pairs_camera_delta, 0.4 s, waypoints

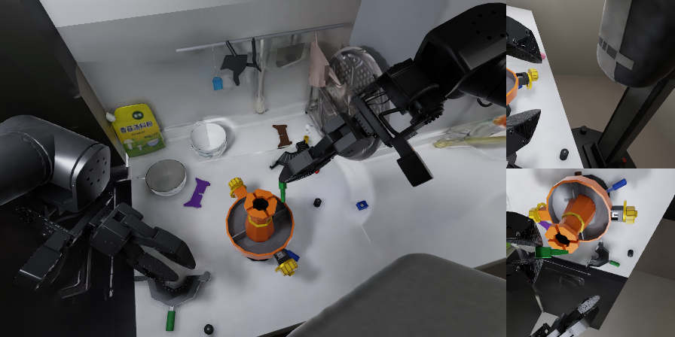R 65 19 550, -70 54 47, -58 -3 -82, 15. L -127 188 510, 77 60 23, -60 55 58, 62. Camera 766, 0 -56 -83

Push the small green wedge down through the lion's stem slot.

R: position x=+4 y=+55 z=-2 rotation rx=+13.9 ry=-19.5 rz=-11.5 grip=-15 | L: position x=+0 y=+0 z=+0 rotation rx=+0.0 ry=+0.0 rz=+0.1 grip=-1
